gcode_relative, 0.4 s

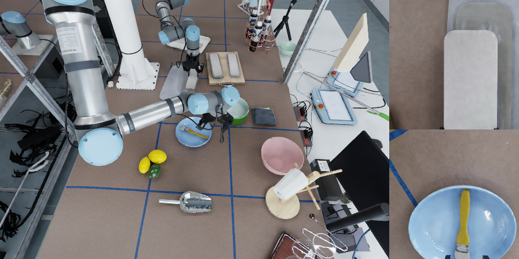R 427 -480 121, -38 18 -91, -43 -90 0, 40. L 368 -27 46, -1 0 -100, -99 13 1, 57. Camera 431 -1119 1007, -3 56 -83, 100 5 0

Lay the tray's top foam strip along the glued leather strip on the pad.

T1 G91 G1 X0.0 Y0.0 Z0.0 A0.0 B0.0 C0.0 S40.1
T2 G91 G1 X-17.4 Y-20.9 Z-12.1 A0.0 B0.0 C0.0 S53.9
